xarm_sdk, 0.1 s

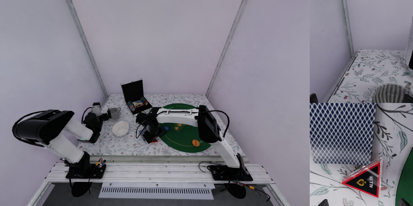R 184 23 43, 5 1 -100, 63 -78 2, 79. L 362 423 140, 97 24 -3, 24 -97 -9, 95. Camera -162 2 651, 77 2 -64, 1 -100 -1
right.set_servo_cartesian([183.6, 23.5, 43.4, 178.9, -2.6, 38.9])
right.set_gripper_position(708)
left.set_servo_cartesian([362.1, 422.8, 140.2, -109.8, -84.4, -56.2])
left.set_gripper_position(850)

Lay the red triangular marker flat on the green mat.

right.set_servo_cartesian([185.1, 30.0, 18.8, 179.7, -4.0, 40.4])
right.set_gripper_position(717)
left.set_servo_cartesian([362.2, 422.9, 140.4, -109.5, -84.4, -56.5])
